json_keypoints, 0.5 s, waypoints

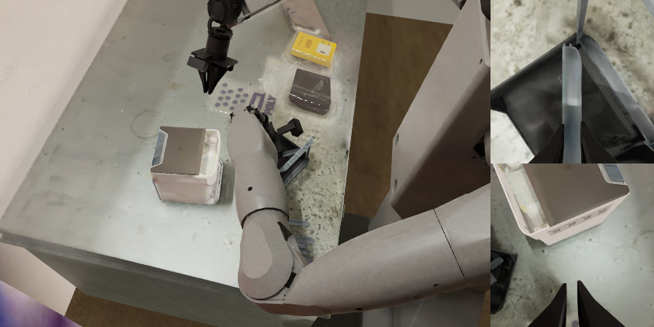R 609 -168 235, 14 48 -86, 97 -26 0, 9. L 405 -125 52, -39 -18 -90, -43 90 0, 14. Camera 352 528 1058, 12 -51 -85, -98 -22 0
{"right": {"points": [593.0, -226.2, 339.2, 595.0, -164.2, 235.4, 623.4, -171.8, 235.6]}, "left": {"points": [452.1, -102.6, 160.5, 397.5, -109.3, 52.5, 412.0, -139.9, 52.4]}}

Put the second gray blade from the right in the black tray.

{"right": {"points": [593.0, -226.0, 339.2, 594.8, -164.0, 235.4, 623.6, -171.8, 235.5]}, "left": {"points": [453.8, -103.8, 139.9, 402.7, -117.6, 31.7, 411.4, -135.6, 31.8]}}
